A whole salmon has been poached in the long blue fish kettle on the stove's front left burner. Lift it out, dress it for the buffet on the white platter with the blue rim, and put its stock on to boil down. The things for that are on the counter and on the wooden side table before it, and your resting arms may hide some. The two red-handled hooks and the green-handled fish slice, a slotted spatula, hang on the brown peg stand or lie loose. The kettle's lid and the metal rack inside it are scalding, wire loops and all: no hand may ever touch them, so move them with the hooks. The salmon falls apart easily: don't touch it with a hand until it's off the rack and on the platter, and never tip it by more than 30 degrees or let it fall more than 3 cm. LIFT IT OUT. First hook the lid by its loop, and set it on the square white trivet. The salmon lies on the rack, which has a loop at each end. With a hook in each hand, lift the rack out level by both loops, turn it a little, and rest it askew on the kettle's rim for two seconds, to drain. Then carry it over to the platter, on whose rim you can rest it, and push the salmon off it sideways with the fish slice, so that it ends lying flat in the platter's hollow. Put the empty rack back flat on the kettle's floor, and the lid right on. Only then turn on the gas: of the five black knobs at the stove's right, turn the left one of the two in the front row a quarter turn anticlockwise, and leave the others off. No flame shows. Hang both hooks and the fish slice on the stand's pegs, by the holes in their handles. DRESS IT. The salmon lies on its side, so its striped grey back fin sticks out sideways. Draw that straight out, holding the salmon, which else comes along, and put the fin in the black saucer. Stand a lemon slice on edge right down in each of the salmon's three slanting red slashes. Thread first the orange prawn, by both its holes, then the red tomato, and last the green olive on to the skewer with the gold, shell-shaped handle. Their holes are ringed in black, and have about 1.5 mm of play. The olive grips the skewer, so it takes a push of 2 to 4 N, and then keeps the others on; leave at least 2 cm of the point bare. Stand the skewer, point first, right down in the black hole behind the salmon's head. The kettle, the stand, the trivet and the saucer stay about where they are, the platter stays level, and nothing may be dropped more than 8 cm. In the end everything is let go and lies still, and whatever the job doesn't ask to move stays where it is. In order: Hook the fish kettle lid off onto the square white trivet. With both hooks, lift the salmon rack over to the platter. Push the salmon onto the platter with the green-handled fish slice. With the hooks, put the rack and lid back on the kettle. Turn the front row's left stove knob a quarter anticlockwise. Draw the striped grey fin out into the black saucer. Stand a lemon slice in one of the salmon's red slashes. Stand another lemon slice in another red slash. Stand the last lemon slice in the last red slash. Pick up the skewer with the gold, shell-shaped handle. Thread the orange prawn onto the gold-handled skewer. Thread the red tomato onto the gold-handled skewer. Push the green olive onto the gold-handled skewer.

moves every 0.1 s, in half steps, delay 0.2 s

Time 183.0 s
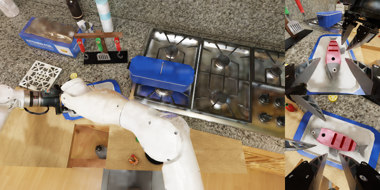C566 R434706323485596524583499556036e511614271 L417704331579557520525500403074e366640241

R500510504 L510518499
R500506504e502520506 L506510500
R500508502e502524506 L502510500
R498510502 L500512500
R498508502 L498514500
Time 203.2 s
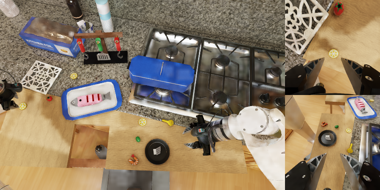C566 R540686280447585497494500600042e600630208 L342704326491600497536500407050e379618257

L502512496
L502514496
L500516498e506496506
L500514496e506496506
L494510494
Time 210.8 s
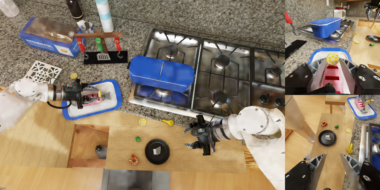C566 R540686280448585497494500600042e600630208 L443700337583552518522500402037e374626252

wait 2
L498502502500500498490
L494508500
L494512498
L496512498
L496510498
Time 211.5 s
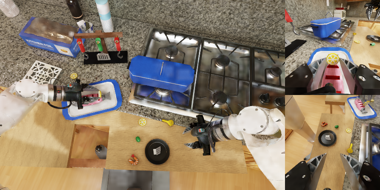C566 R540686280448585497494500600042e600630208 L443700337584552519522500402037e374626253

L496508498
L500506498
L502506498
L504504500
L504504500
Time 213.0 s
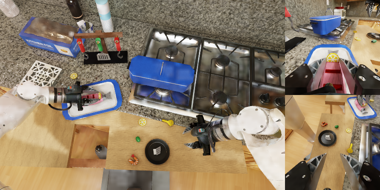C566 R540686280448585497494500600042e600630208 L442705337584551519522500402037e374628254

L500500500
L500500500500500500490
hold
hold
hold
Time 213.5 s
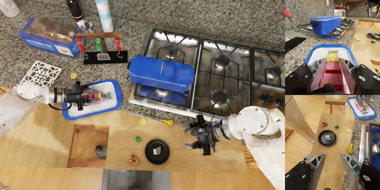C566 R540686280448585497494500600042e600630208 L442705337584551518521500402037e374629254

hold
L498500500500500500514
L498500500500500500514
L500500500500500500510
hold
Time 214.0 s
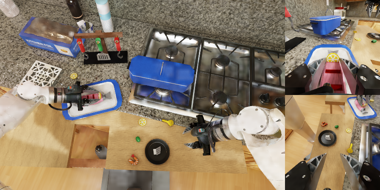C566 R540686280448585497494500600042e600630208 L442705337584551519522500402044e374629254

hold
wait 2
L490484497
L480468495
L464452502502502508500
L456448506503506514500
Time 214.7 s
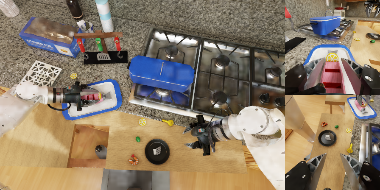C566 R540686280448585497494500600042e600630208 L440703336584551518521500402050e374628253

L459462522505510524500
L464488532506512534500
L470496536506514538500
L466498536506512538500
L466498536506512536500e536484532
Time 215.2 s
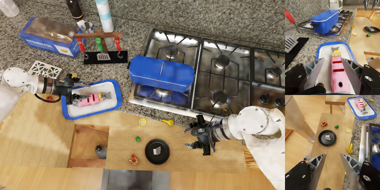C566 R540686280448585497494500600042e600630208 L431696339574566513512506401050e377622255

L468500536506512536500e538486532
L472500536506512536500
L472498534506514536500
L466496536506514536500
L468498536506514536500
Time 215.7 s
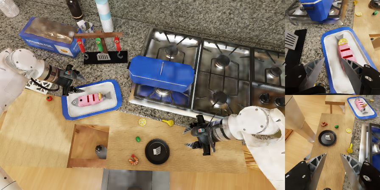C566 R540686280448585497494500600042e600630208 L424697347549587508495512401050e387617263

L468500534506512538500
L468502532506514538500
L470498534506514536500
L470500534506514536500
L468502532506514536500
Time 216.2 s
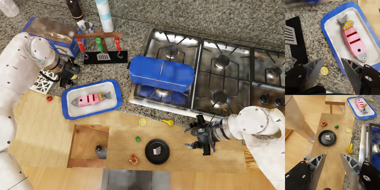C566 R540686280448585497494500600042e600630208 L416697356519598509478513403050e400614271

L470502532506514536500
L470500532506514536500
L472500534506514538500
L474500531506512534500
L479502525505510528500
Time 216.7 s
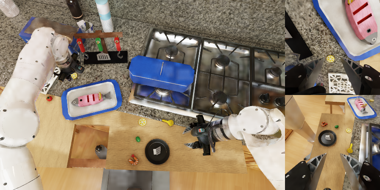C566 R540686280448585497494500600042e600630208 L408698364488598513462507408050e412614275

L479500519503508522500
L491500511501504512500
L494506506500502508500
L494510504502502506500
L498514504502502506500
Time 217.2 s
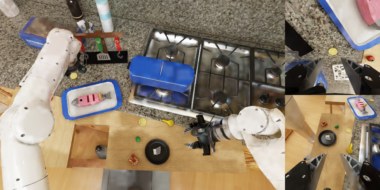C566 R540686280448585497494500600042e600630208 L404698369470594517454502411050e419616278

L496512504
L496512506500502506500
L496510506
L500504504
hold
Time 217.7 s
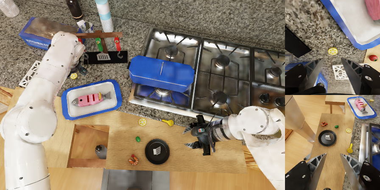C566 R540686280448585497494500600042e600630208 L403701369466592518453500412050e420618278

hold
hold
L498504502
L496510502
L496510500
L496510502
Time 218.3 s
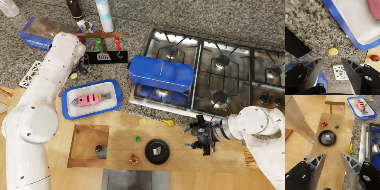C566 R540686280448585497494500600042e600630208 L403702370466592519452500412050e421619279

L494512502
L496510502
L496510500
L496512502
L498512500
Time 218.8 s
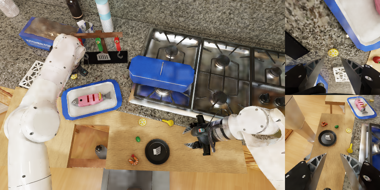C566 R540686280448585497494500600042e600630208 L402705370466592519452500412050e421621279

L496510500
L496510502
L496510502
L498512502
L498512502
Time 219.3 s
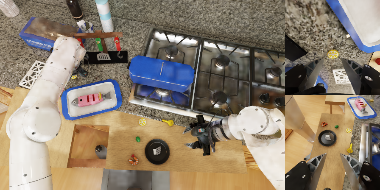C566 R540686280448585497494500600042e600630208 L401708371466592518452500412050e421622279

L498512500e496500498
L500510500
L502512500
L500510500
L500508500
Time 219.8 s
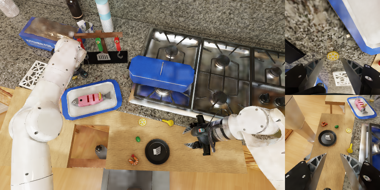C566 R540686280448585497494500600042e600630208 L401710371466592519452500412050e421624280

L500506500
L500506500
L500506500
L500506500
L500504500
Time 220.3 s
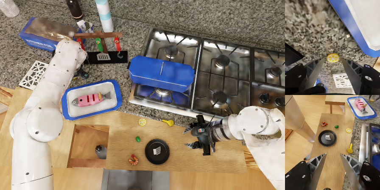C566 R540686280448585497494500600042e600630208 L401712371466592519452500412050e421625280

L500504502
L500506500
L502506500
L502506500
L502506500502500500478
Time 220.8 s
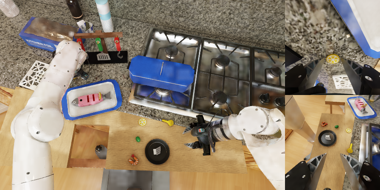C566 R540686280448585497494500600042e600630208 L401713371466592519452500412050e421626280

L500500500500500500478
L500500500500500500487
L500500502502500500492
L502500500500500500492
L500500498500500500492
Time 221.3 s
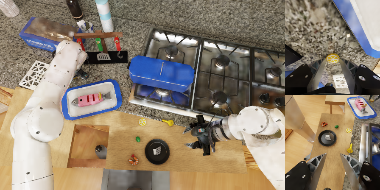C566 R540686280448585497494500600042e600630208 L400713371465592520452501412037e421626280

hold
hold
hold
hold
L498482500
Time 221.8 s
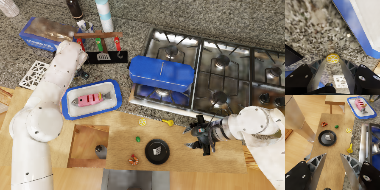C566 R540686280448585497494500600042e600630208 L401713371465592520452501412037e421625280

L500464500
L513452487497492486490
L529454472497486474490
L533462470496482470490
L542474464494482466490
L542482464496482464490
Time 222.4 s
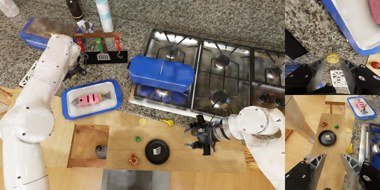C566 R540686280448585497494500600042e600630208 L402706368472595517458503409037e418620278

L538480464496482466490
L542482462494482466490
L542484462494482466490
L540486462496482466490
L542488460496482466490
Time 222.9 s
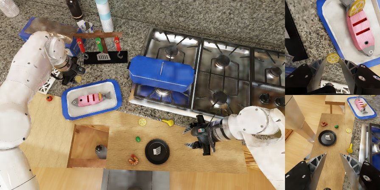C566 R540686280448585497494500600042e600630208 L413700358504600509478510403037e405613273

L544490460494482466490
L544492462494482466490
L544494462496482466490
L542496460496482466490
L546496460494484466490
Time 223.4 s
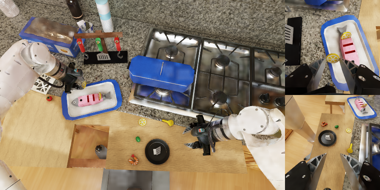C566 R540686280448585497494500600042e600630208 L423698348532594508500509400037e392612265

L542498462494484468490
L527498477497490480490e464520472
L523498481499492484490e471520475
L527496481499492482490
L523500479497492482490
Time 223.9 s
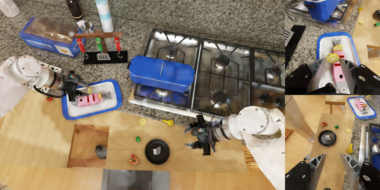C566 R540686280448585497494500600042e600630208 L431698340553584511515503401037e380615256

L519498485497494486490
L513502487498496492490
L510506493500498496490
L508510496500498496490
L506514496
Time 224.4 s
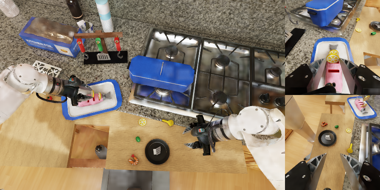C566 R540686280448585497494500600042e600630208 L435698336562577513521499402037e375618251

L504514496500500496490
L504508498
hold
hold
hold
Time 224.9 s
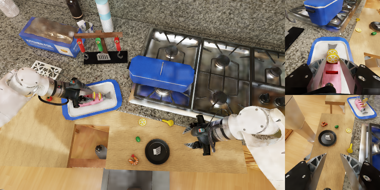C566 R540686280448585497494500600042e600630208 L436701335564576513522498402037e374620251

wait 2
L502504500
L504508500502498500490
L502510500
L498512496
L496512496
L494512498
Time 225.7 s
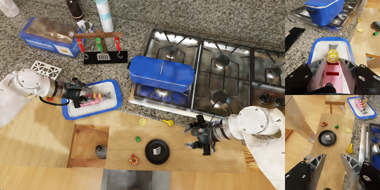C566 R540686280448585497494500600042e600630208 L436702335564575515523500403037e374620251

L496508498
L498508498
L500506500
L502506498
L502506498
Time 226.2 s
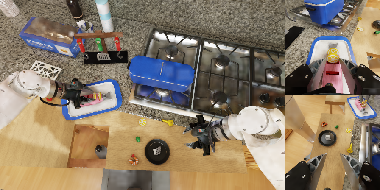C566 R540686280448585497494500600042e600630208 L436703335564575515523500403037e374621251

L500506498
L498508496
L496510496
L494512496
L492512498
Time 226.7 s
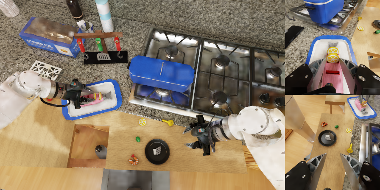C566 R540686280448585497494500600042e600630208 L436704335564575515523500403037e374621251

L492510498
L494510498
L494510496
L500500500500500500490
hold
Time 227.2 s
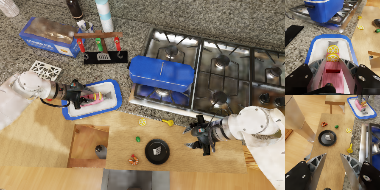C566 R540686280448585497494500600042e600630208 L435706335565575515522500403037e374622251

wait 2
L500502500500500500514
L500502500500500500514
L498502498500500500510
L500500498
hold
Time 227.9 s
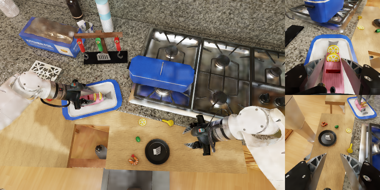C566 R540686280448585497494500600042e600630208 L435706335565575515523500403049e374622251

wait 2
L492482500
L486466499
L484446495500502502500
L485432489500502504500
L519444483503508512500
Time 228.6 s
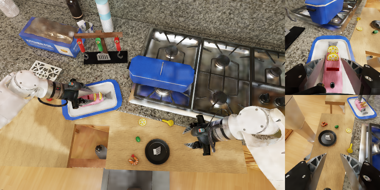C566 R540686280448585497494500600042e600630208 L434701335564575514522500402049e373620250

L551464473503514520500
L561476471501516518500
L559480473501516518500e517480513
L561484473501516522500e523480519
L565484473501516518500
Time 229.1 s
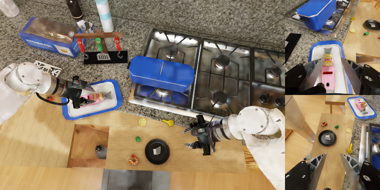C566 R540686280448585497494500600042e600630208 L440691330555583510514503401049e375613249

L561488473503516518500
L563492473503516522500
L559492473501516520500
L557494473501516518500
L561496473503516522500
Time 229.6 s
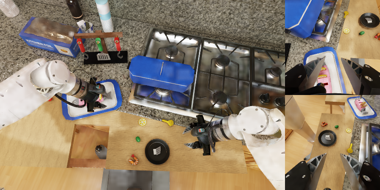C566 R540686280448585497494500600042e600630208 L456689323539592505499506400049e383606255

L559498473503516520500
L557500475501516518500e552486529
L559504475501514520500e562488533
L559506475501514518500
L555512475501514518500
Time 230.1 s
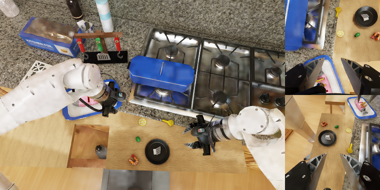C566 R540686280448585497494500600042e600630208 L468688317524597503486506401049e395600261

L559518475501514520500
L557518473501514520500
L551520477501512518500
L547522482501512516500
L543522482501510514500
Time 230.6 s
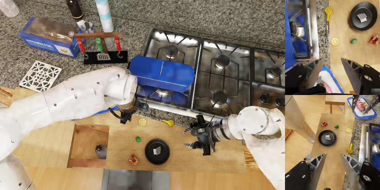C566 R540686280448585497494500600042e600630208 L484692310505600502472504404050e416596268

L533518486501508510500
L524512491500506508500
L516514493
L512516495500502502500
L510516495498502502500e522498499
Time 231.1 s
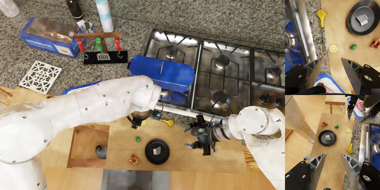C566 R540686280448585497494500600042e600630208 L493697307495600503464501407050e430596270

L508514496e526496497
L506512500502500504500
L506512500
L508512496500502502500
L504508498
